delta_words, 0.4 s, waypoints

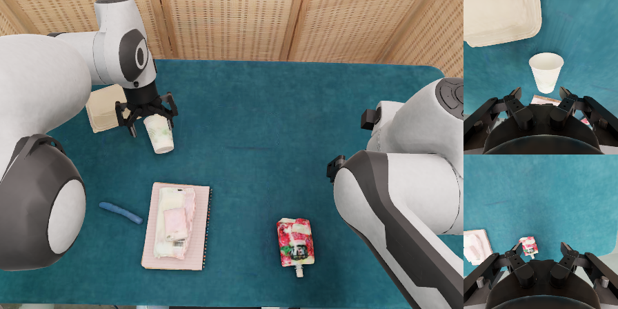R 261 640 189, 0 100 0, 98 0 -19, 85. L -196 783 376, 7 91 -40, 97 3 24, 85. Camera 865, 1 93 37, 100 -1 0

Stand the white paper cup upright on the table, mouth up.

R right 0 tipaway 0 L right 17 near 9 tipaway 1 ccw 2 tipright 1 open 1
